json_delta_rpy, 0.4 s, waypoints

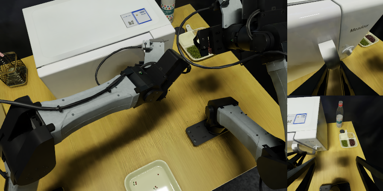R 178 -341 282, 73 -6 -68, -9 -100 0, 98. L 234 -175 173, 77 -30 -56, -39 -92 -4, 27. Camera -133 16 716, 44 -20 -87, -42 -91 0

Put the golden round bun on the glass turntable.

{"right": {"position": {"x": -0.1, "y": -0.1, "z": 0.1}, "grip": 1.00}, "left": {"position": {"x": -1.9, "y": -2.0, "z": -5.0}, "rotation": {"roll": -0.9, "pitch": 2.1, "yaw": -0.7}, "grip": 0.54}}
